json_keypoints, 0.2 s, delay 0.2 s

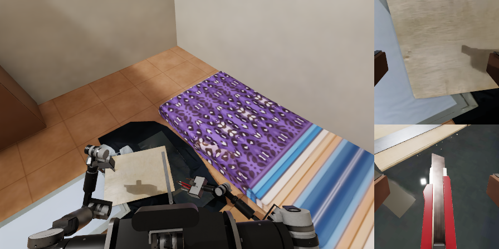R 420 -49 49, 41 74 -53, 87 -49 0, 74. L 489 474 223, 1 2 -100, 2 -100 -2, 74. Camera -41 -53 1352, 62 -3 -79, -7 -100 -2
{"right": {"points": [370.1, -138.1, 112.6, 378.6, -26.2, 49.2, 460.6, -72.2, 48.9]}, "left": {"points": [487.4, 472.0, 342.7, 489.7, 427.0, 222.0, 488.3, 521.0, 223.6]}}

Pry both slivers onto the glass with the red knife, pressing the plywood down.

{"right": {"points": [369.8, -138.0, 107.5, 390.9, -33.2, 43.9, 448.1, -65.2, 43.9]}}
